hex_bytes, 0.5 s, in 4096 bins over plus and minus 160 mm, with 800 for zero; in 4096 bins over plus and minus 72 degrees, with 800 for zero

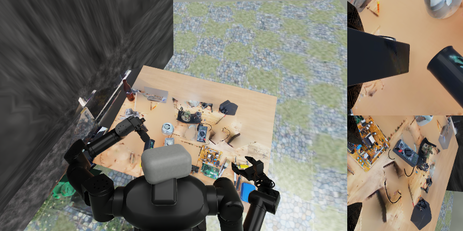R 408 1218 319, -31 58 75, 92 0 38, 92. L -260 1231 565, -10 92 37, -79 15 -59, 71. Camera 1394, 0 89 46, 100 0 0

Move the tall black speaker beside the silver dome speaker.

8008008008008008000008AF6E080895581CAE562B
